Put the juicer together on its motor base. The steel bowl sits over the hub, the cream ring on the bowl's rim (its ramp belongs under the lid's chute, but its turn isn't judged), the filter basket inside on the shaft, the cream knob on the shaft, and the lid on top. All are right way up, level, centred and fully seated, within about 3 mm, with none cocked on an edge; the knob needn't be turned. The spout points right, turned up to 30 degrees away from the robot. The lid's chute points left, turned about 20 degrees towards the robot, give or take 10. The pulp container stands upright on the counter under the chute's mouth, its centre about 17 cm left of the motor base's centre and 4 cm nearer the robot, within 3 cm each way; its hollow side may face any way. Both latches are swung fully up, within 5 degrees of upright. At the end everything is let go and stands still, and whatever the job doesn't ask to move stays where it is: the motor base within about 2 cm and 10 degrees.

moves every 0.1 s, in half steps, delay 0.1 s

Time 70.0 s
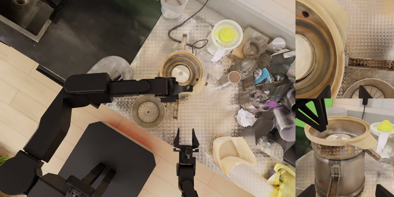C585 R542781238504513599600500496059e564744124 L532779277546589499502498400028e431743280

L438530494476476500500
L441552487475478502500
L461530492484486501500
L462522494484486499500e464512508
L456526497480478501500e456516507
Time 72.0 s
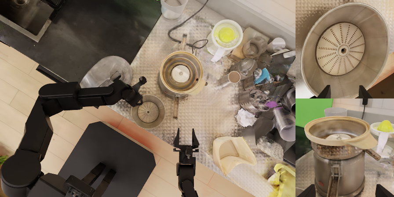C585 R542781238504513599600500496059e564744124 L491816269543586473564450441029e394773276

L463524504484482499500
L461530506488484502500
L470520507488484502500
L470516507488484500500
L472516508492486501500
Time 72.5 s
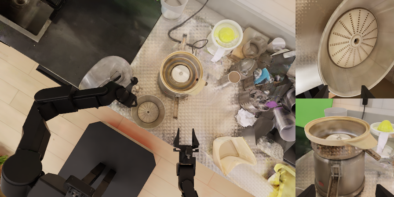C585 R542781238504513599600500496059e564744124 L484823267546583468571445457032e388779271

L478510509494490501500
L484504510494492499500
L486502512496490499500
L484506512496490501500
L485506508494492499500
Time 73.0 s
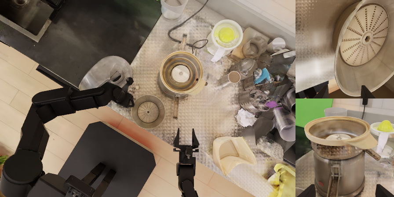C585 R542781238504513599600500496059e564744124 L480827266546582467575444465032e384782269

L486504510496492499500
L484506514496492501500
L488500512
L494496515
L494496515
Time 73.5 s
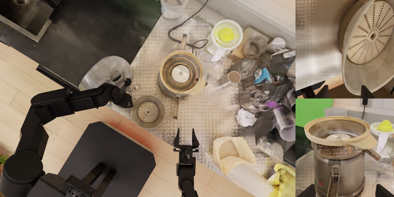C585 R542781238504513599600500496059e564744124 L478829266547581465576443469032e382783267

L494496515
L494496513
L494496513
L494498511
L497498508
L497498508
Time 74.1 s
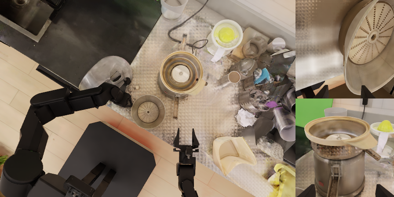C585 R542781238504513599600500496059e564744124 L478828266547581466576443470032e382783267

L497498508
L497498508
L497498508
L497498508
L497500504
L500500502
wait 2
L511512496
L520526491
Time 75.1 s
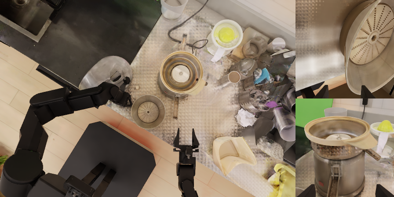C585 R542781238504513599600500496059e564744124 L477828267548581466576443470032e382783267

L516526488
L517524482
L516524486
L517526484
L515524482
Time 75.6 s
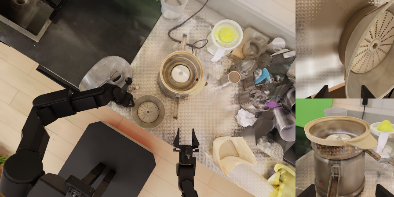C585 R542781238504513599600500496059e564744124 L480832266549581467576442471032e384785266

L512522486
L512520488
L510520485
L510520485
L510520485
